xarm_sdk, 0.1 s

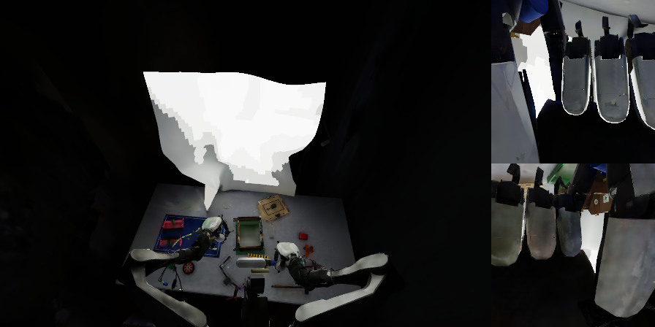R 262 -138 94, -2 76 -65, -97 14 20, 16, tips 44 93 67, 46 51 73, 26 76 6, 41 75 -7, 54 72 -21. L 425 99 74, 2 -93 -37, 100 2 0, 22, tips 45 -94 67, 45 -46 69, 25 -71 7, 30 -78 -18, 50 -69 -22. Camera -42 23 1209, 64 -3 -77, -3 -100 1
right.set_servo_cartesian([261.6, -137.8, 93.6, 163.0, 47.6, -111.3])
right.set_gripper_position(138)
right.move_thumb(44.1, 92.7, 67.3)
right.move_index(46.4, 50.8, 73.3)
right.move_middle(26.0, 75.7, 6.5)
right.move_ring(40.7, 74.6, -7.5)
right.move_little(54.3, 72.2, -21.3)
left.set_servo_cartesian([425.1, 98.9, 74.5, 179.4, 68.6, 90.5])
left.set_gripper_position(195)
left.move_thumb(45.5, -93.8, 66.7)
left.move_index(44.6, -45.8, 69.2)
left.move_middle(25.4, -71.1, 6.6)
left.move_ring(30.0, -77.8, -17.6)
left.move_little(50.4, -68.9, -21.7)

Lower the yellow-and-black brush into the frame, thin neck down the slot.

right.set_servo_cartesian([282.8, -131.2, 130.1, 171.3, 50.0, -103.9])
right.set_gripper_position(0)
left.set_servo_cartesian([424.8, 97.4, 72.8, 178.9, 68.6, 90.3])
left.set_gripper_position(0)
left.move_thumb(45.6, -93.9, 66.6)
left.move_index(44.6, -45.7, 69.2)
